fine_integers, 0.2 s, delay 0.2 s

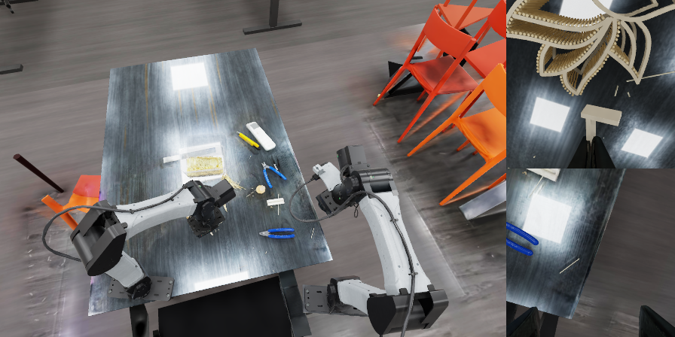R 244 -257 221, 27 11 -96, 59 -80 7, 61. L 185 113 67, -2 1 -100, 61 -80 -2, 3. Camera -110 -42 949, 53 2 -85, 6 -100 1
24375,-25736,22060,-29330,-9801,-4499,6078,18536,11348,6709,-29576,-9983,216,285

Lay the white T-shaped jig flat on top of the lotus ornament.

23621,-22786,19750,-28348,-12909,-3951,6028,23409,14721,8757,-29773,-9716,112,0
